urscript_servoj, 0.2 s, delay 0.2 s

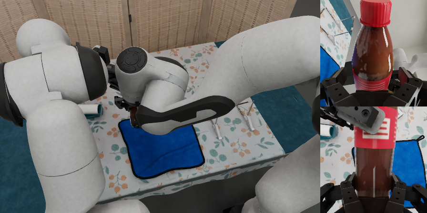R joints 19 -10 24 -142 -20 144 22, 395 69 229, 34 -6 -94, -15 -99 1, 53. L joints 0 29 5 -105 -58 69 24, 469 60 256, -55 -82 -14, -29 3 96, 85. Camera -182 154 954, 60 -17 -78, -27 -96 0
servoj([0.3290, -0.1703, 0.4268, -2.4742, -0.3502, 2.5065, 0.3792]) # right
rq_move(96) # right
servoj([0.0026, 0.5109, 0.0786, -1.8264, -1.0036, 1.2031, 0.4104]) # left
rq_move(0) # left

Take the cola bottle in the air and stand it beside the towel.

servoj([0.3290, -0.1703, 0.4269, -2.4752, -0.3502, 2.5074, 0.3793]) # right
rq_move(214) # right
servoj([0.0003, 0.5059, 0.0710, -1.8350, -1.0107, 1.2224, 0.4284]) # left
